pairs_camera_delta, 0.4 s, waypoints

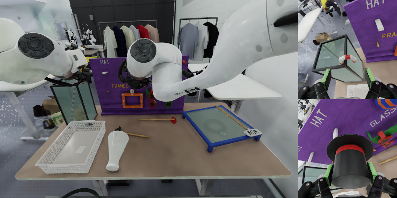R -69 -104 691, -15 7 99, 80 59 8, 70. L -362 -104 659, -24 8 97, 94 27 21, 74. Camera 558, -4 -87 -48

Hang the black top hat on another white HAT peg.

R: position x=-15 y=-10 z=+11 rotation rx=+3.2 ry=-0.2 rz=-1.6 grip=-40 | L: position x=+0 y=+0 z=+0 rotation rx=+0.0 ry=+0.3 rz=-0.4 grip=+1
